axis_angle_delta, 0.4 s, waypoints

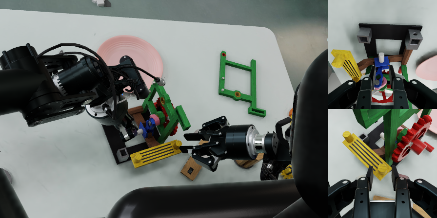R 281 -107 112, 30 60 -74, 86 -50 -5, 33. L 341 21 97, 6 -51 -86, 96 25 -8, 28. Camera 3 203 857, 42 -30 -85, -15 -95 27

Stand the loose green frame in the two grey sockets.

right position: -0.6 -1.6 2.0; rotation: -0.30 -0.83 -0.48 0.3; gripper: 3.3
left position: 0.0 0.0 0.0; gripper: 2.9
